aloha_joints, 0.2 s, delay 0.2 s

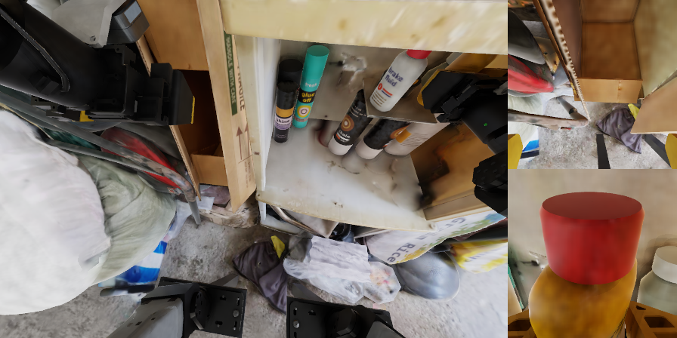R joints -32 85 48 34 -37 -1, 422 -290 272, 99 10 -3, 10 -99 -1, 40. L joints 12 76 97 -84 6 10, 271 189 302, 47 -1 -89, 0 -100 1, 93. Camera 108 12 454, 48 10 -87, 11 -99 -6
[0.214, 1.332, 1.692, -1.460, 0.111, 0.182, 1.00, -0.551, 1.480, 0.838, 0.600, -0.650, -0.018, 0.43]

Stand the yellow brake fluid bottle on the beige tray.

[0.214, 1.332, 1.692, -1.460, 0.111, 0.182, 1.00, -0.529, 1.489, 0.855, 0.523, -0.605, -0.069, 0.36]
